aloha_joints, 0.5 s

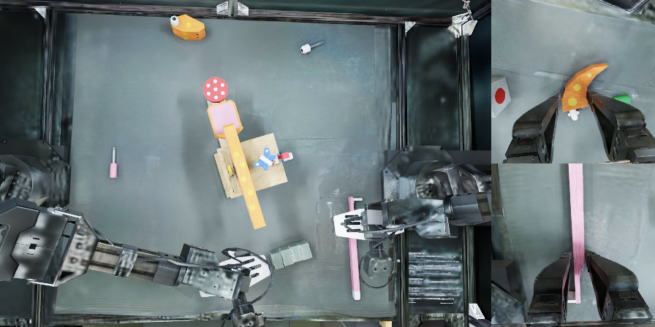R joints 15 -14 64 24 37 -95, -98 -300 14, -25 -2 -97, -5 100 -1, 13. L joints -19 36 -13 -9 59 57, -191 -14 16, -16 -5 -99, -30 95 0, 33. Camera 10 10 846, 5 -6 -100, 1 -100 6
[-0.326, 0.636, -0.222, -0.162, 1.031, 0.994, 0.52, 0.269, -0.237, 1.124, 0.414, 0.653, -1.654, 0.20]

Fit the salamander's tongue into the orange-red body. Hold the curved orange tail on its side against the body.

[-0.325, 0.591, -0.258, -0.155, 1.114, 0.981, 0.00, 0.272, -0.372, 1.074, 0.339, 0.815, -1.554, 0.00]
